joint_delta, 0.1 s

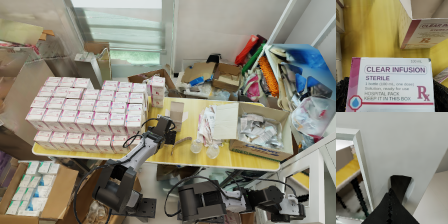R joints -79 65 16 35 23 4, 0 -500 153, -21 -95 -22, -98 21 3, 0. L joints -22 82 47 -21 -9 -13, 338 47 86, 57 -7 -82, -12 -99 0, 94. Camera -107 10 970, 55 2 -84, 7 -100 2

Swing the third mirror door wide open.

R575392483407575523500 L497503496503497503500
